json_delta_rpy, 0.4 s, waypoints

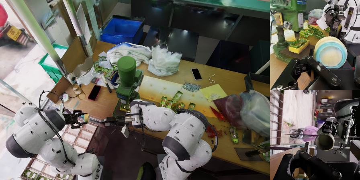R 264 191 238, -4 99 -13, -3 13 99, 88. L 304 315 231, 7 -98 -16, -99 -8 6, 70. Camera -91 -37 1263, 52 -1 -86, -3 -100 -1

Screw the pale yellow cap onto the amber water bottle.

{"right": {"position": {"x": -5.5, "y": -99.0, "z": 36.4}, "rotation": {"roll": -25.5, "pitch": -5.4, "yaw": 8.4}}, "left": {"position": {"x": 79.2, "y": 59.1, "z": 5.2}, "rotation": {"roll": 24.1, "pitch": 8.5, "yaw": 12.9}, "grip": 0.33}}
